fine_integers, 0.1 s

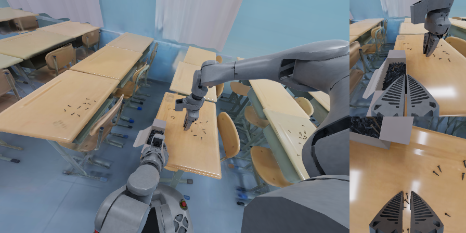R 486 -280 16, 0 0 -100, 98 -21 0, 21. L 380 -104 55, 73 -34 -60, -43 -90 0, 2. Base. Head -18 48. Camera 54 8 613, 63 -29 -72, -25 -95 16
48623,-28006,1558,24396,19759,8,2083,37985,-10358,5550,25801,-5788,12970,217,0,0,0,-3099,8299

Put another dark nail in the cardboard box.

48627,-28006,1563,24396,19753,39,1678,37989,-10377,5558,25785,-5786,12965,0,-21,-4,-1,-3093,8277
